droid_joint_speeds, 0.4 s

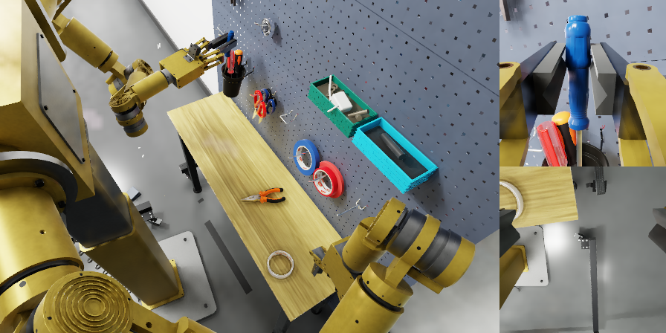R joints -49 41 86 -100 57 135 29, 424 -463 238, -1 -1 -100, 1 -100 1, 91. L joints 54 95 -5 -94 63 127 -66, 467 271 418, 93 38 2, 37 -91 -17, 18. Camera 198 -560 984, 22 54 -82, 93 -38 0

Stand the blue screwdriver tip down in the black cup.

[0.00, 0.00, 0.00, 0.00, 0.00, 0.00, 0.00, 0.01, 0.01, -0.16, 0.04, 0.25, 0.00, -0.20, -0.31, 1.00]
